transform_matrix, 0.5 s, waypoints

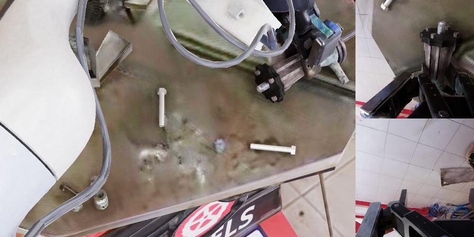R 351 -437 -99, 49 1 -87, 0 100 1, 88. L 644 270 29, 8 -27 -96, 35 91 -22, 31. Camera 13 55 810, 50 31 -81, 53 -85 1
right matrix: -0.871 -0.005 0.491 0.351 -0.001 1.000 0.008 -0.437 -0.491 0.006 -0.871 -0.099; gripper: 0.088
left matrix: -0.933 0.352 0.080 0.644 0.319 0.909 -0.269 0.270 -0.167 -0.225 -0.960 0.029; gripper: 0.031

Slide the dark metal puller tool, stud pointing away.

left matrix: -0.932 0.352 0.084 0.643 0.319 0.909 -0.269 0.269 -0.171 -0.224 -0.960 0.031; gripper: 0.000
